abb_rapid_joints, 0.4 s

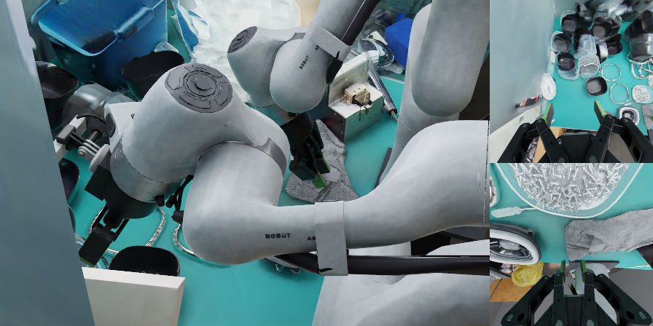R joints 12 -11 9 -168 12 129 6, 178 -187 68, -47 -4 -88, 9 -100 -1, 35. L joints 4 -62 7 -161 2 126 9, 352 335 387, 47 -1 -88, 0 -100 1, 88. Camera -78 935 1222, 25 -67 -70, -94 -35 0
T_ROB_R: MoveAbsJ [11.7,-10.9,9.1,-168.2,11.7,128.8,6.3], vmax, fine, tool0;
T_ROB_R: g_MoveTo 35.3;
T_ROB_L: MoveAbsJ [4.2,-61.6,6.8,-160.6,1.5,126.2,9.0], vmax, fine, tool0;
T_ROB_L: g_MoveTo 87.6;

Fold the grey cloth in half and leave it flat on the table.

T_ROB_R: MoveAbsJ [11.8,-10.5,9.3,-168.0,12.0,129.1,6.7], vmax, fine, tool0;
T_ROB_R: g_MoveTo 35.4;
